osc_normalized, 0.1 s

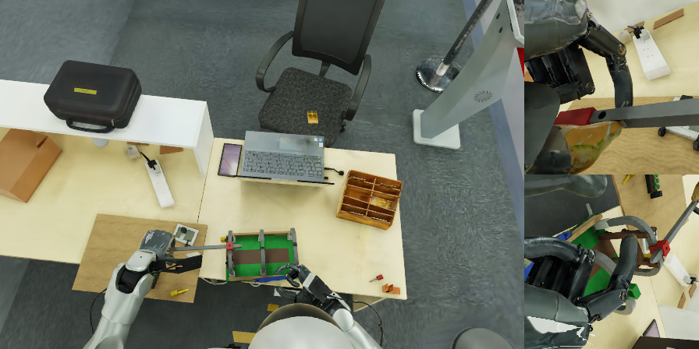R 276 -9 233, -11 99 -1, 99 11 7, 35, tips 26 107 127, 18 148 136, 2 107 74, -19 110 78, -39 109 74. L 372 342 163, 0 0 -100, -99 -10 0, 10, tips 56 -119 110, 55 -137 127, 28 -105 68, 7 -114 72, -12 -119 68. Camera 74 43 1320, 46 1 -89, 5 -100 1

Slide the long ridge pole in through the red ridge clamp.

[0.000, 0.000, 0.000, 0.000, 0.000, 0.000, 0.13, 0.000, 0.000, 0.000, 0.000, 0.000, 0.000, 0.000, 0.000, 0.000, 0.000, 0.000, 0.000, 0.000, 0.000, 0.000, 0.001, -0.013, 0.000, 0.000, 0.000, 0.000, 1.00, 0.000, 0.000, 0.000, 0.000, 0.000, 0.000, 0.000, 0.000, 0.000, 0.000, 0.000, 0.000, 0.000, 0.000, 0.000]
